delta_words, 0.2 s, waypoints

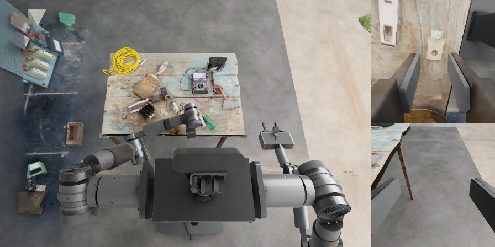R 476 1123 418, -1 40 92, 100 -2 2, 59. L 34 1184 406, 1 100 -1, 11 -1 -99, 23. Camera 1203, 1 94 35, 100 -1 0

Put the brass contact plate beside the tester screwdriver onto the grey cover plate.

R left 19 up 3 away 21 tipnear 6 ccw 5 tipright 1 close 37 L left 7 up 30 away 6 cw 4 close 1
